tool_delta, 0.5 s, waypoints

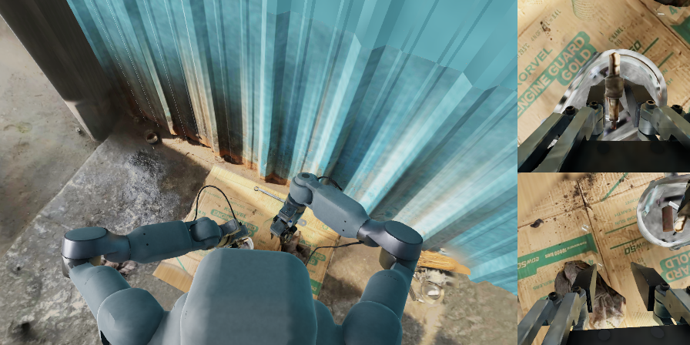R 87 1317 393, -26 91 -32, -78 0 63, 39. L -53 1362 403, 35 92 19, 38 5 -92, 20. Camera 1479, 1 89 46, 100 -1 0

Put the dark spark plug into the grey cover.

R500500500500500500501 L466518555496498495480
